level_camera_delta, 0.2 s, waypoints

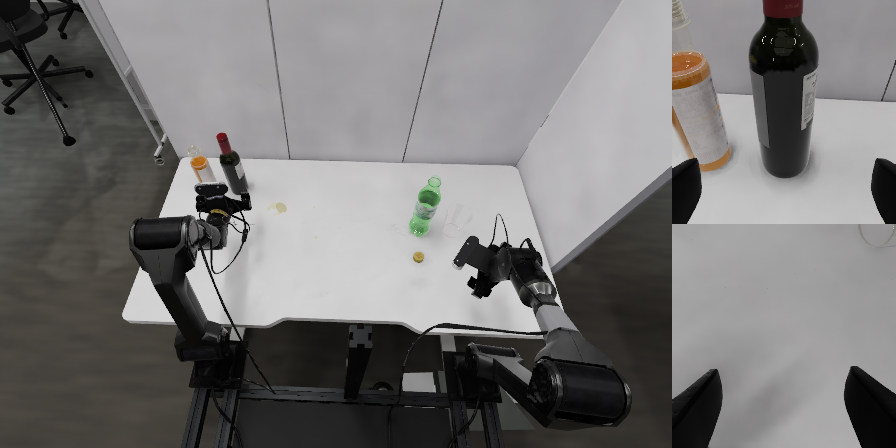R 359 807 387, 5 94 35, 57 -32 76, 70. L -319 813 647, -6 36 93, 100 0 7, 97. Camera 937, 0 84 55, 100 0 0

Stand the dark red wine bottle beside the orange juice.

R500500500500500500501 L500496500501500500501
